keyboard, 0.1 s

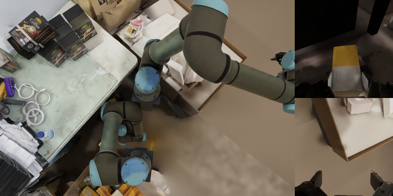R 626 987 323, -8 93 36, -41 -36 84, 88. L -272 1768 221, -27 71 65, 92 0 38, 58. Camera 1172, 0 99 17, 100 0 0

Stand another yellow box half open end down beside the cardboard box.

L> f2 z16
